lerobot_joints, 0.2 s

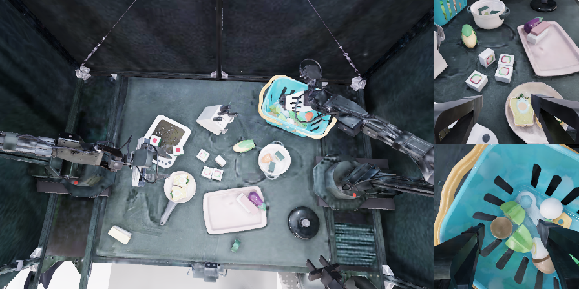R joints -49 -20 47 -8 29 37, 267 -255 143, 47 32 -83, 24 -94 -23, 52. L joints 2 -29 67 47 -1 -44, 6 154 140, 0 -80 -60, -100 1 -2, 52. Camera -141 -20 935, 28 2 -96, 5 -100 0
{"right_j1.pos": -49.1, "right_j2.pos": -20.4, "right_j3.pos": 47.1, "right_j4.pos": -7.8, "right_j5.pos": 28.5, "right_j6.pos": 36.8, "right_grip.pos": 100, "left_j1.pos": 1.8, "left_j2.pos": -29.3, "left_j3.pos": 66.6, "left_j4.pos": 46.8, "left_j5.pos": -1.3, "left_j6.pos": -44.4, "left_grip.pos": 100}

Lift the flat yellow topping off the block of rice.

{"right_j1.pos": -38.9, "right_j2.pos": -24.8, "right_j3.pos": 41.2, "right_j4.pos": -13.7, "right_j5.pos": 37.9, "right_j6.pos": 46.2, "right_grip.pos": 100, "left_j1.pos": -7.9, "left_j2.pos": -29.7, "left_j3.pos": 63.9, "left_j4.pos": 44.6, "left_j5.pos": 6.0, "left_j6.pos": -45.7, "left_grip.pos": 100}
